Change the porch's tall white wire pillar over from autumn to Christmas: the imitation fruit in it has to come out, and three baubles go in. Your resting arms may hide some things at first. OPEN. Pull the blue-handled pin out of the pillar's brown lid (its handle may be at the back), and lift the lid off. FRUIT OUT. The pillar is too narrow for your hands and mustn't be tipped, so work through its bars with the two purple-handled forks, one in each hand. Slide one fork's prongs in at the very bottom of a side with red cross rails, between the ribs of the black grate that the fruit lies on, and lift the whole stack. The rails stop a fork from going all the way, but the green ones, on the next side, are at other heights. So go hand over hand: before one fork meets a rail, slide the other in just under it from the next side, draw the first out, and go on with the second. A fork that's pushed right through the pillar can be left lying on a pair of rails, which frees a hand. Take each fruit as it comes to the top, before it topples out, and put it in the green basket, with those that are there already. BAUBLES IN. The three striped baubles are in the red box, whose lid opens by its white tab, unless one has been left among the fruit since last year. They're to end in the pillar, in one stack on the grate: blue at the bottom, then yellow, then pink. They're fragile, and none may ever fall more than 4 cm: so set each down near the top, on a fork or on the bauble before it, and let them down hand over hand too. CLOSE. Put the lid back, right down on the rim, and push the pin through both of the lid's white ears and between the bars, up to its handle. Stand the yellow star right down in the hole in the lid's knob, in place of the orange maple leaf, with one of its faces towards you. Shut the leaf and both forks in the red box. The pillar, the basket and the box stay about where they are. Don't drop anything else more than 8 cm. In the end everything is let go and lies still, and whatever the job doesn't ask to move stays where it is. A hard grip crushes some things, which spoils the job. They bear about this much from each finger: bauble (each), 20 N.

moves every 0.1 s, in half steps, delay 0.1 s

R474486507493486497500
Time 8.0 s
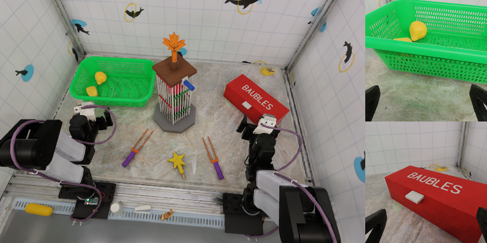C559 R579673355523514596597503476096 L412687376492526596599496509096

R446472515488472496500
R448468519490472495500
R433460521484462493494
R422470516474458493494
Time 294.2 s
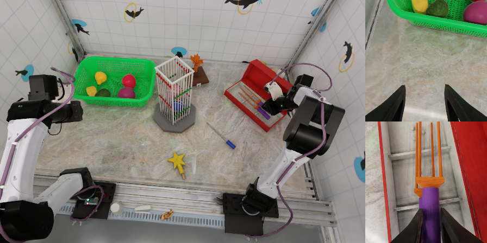C559 R599692384473584546586499551017 L407659354492581558599501512040

R488500503503498508490
R488500503503498508490
R486500504503498508490
R488500503503498508490
R489500502501498506490
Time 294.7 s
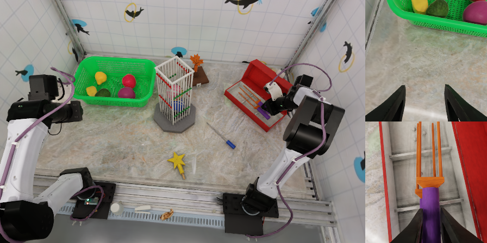C559 R599692384472584547585500552017 L407659354492581558599501512040

R493502500
R496502500
hold
hold
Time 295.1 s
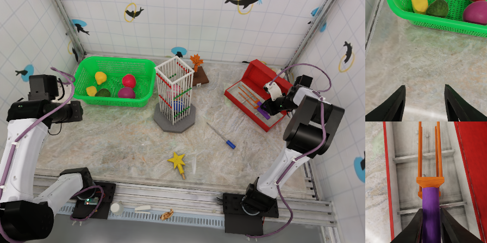C559 R598692384470583547585501553017 L407659354492581558599501512040

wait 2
R500500500500500500518
R500498500500500500518
R500500500500500500515
hold
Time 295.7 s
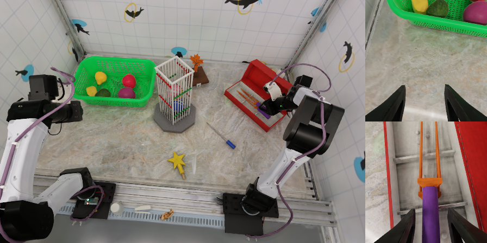C559 R598692384469583547585502553033 L407659354492581558599501512040

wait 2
R498480485495500503500
R497462469492500505500
R503432479498504504500
R516400495507508500500
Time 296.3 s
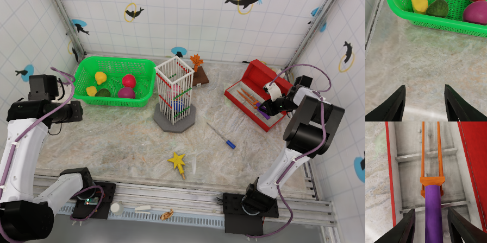C559 R597693383468583545585504552033 L407659354492581558599501512040

R489394521522510498500
R457402534529512498500
R435426536530512502500
R421452543529510505512
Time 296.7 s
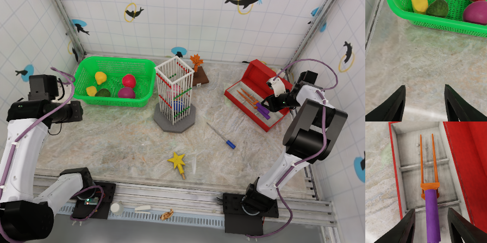C559 R595684384470580551587502548033 L407659354492581558599501512040

R424462552530512507512
R430460558534516505507
R458452550532514501500
R461444555535516499505
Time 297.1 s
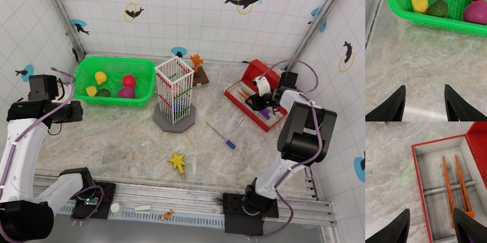C559 R580686388466575557588504547045 L407659354492581558599501512040

R462444559537518498500
R449450562538518500500
R462450552532514499500
R467444561535518499500
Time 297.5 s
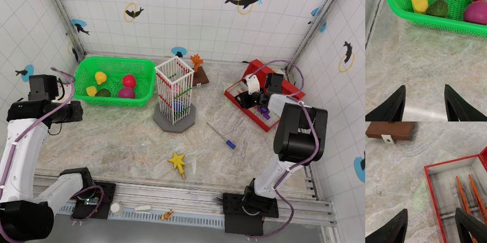C559 R571686393466569564589503545050 L407659354492581558599501512040

R469444567539522502500
R458450572543524504500
R466458559534520502500
R466468559533520503500
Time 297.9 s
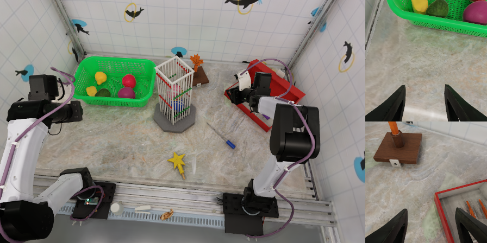C559 R560683400466558574591500542050 L407659354492581558599501512040

R464472560534522505500
R454478562535524507500
R441486556533520508500
R440486554530518507500
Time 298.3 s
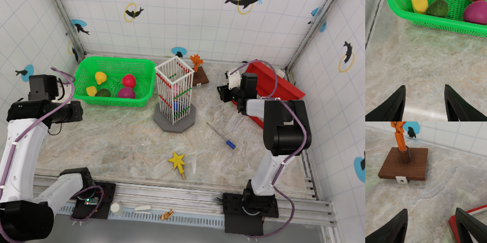C559 R550685406466550580592500539050 L407659354492581558599501512040

R448484552530518507500
R467478545528518506500
R472468546529520505500
R477458545531520504500
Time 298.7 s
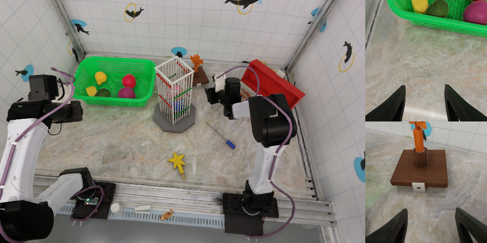C559 R538691409465545582592502538050 L407659354492581558599501512040

R477456545531518504500
R480454543528518504500
R488448545528518504500
R493444545527516505500
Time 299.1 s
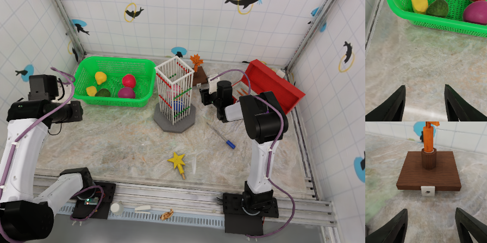C559 R533694410467542584593501536050 L407659354492581558599501512040

R495446541527516505500
R496450538524514504500
R493454535524514504500
R493452535524514504500
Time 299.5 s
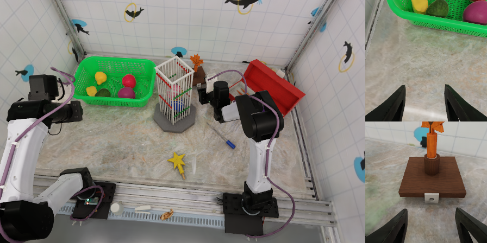C559 R530693412468538587594501534050 L407659354492581558599501512040

R497452533521514503500
R501450532521514503500
R507448531521514503500
R509450530520512502500
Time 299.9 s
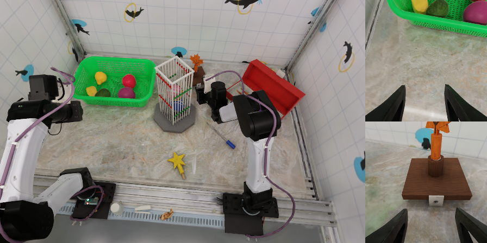C559 R528694413468537587594501534050 L407659354492581558599501512040

R508452528518512503500
R508452528517512501500
R508458524515510502500
R504472514510508501500
